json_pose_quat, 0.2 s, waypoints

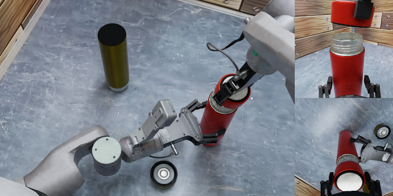R 464 -185 260, 11 13 -99, -76 65 0, 67. L 461 -162 121, 64 -77 -7, -77 -64 0, 69. Camera 85 -114 865, 46 13 -88, 28 -96 1
{"right": {"position": [0.464, -0.185, 0.260], "rotation": [0.076, -0.418, 0.905, 0.036], "gripper": 0.067}, "left": {"position": [0.461, -0.162, 0.121], "rotation": [0.290, 0.664, -0.309, 0.616], "gripper": 0.069}}

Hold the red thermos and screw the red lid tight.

{"right": {"rotation": [0.075, -0.417, 0.905, 0.036], "gripper": 0.026}, "left": {"position": [0.466, -0.166, 0.121], "rotation": [0.289, 0.664, -0.311, 0.616], "gripper": 0.070}}
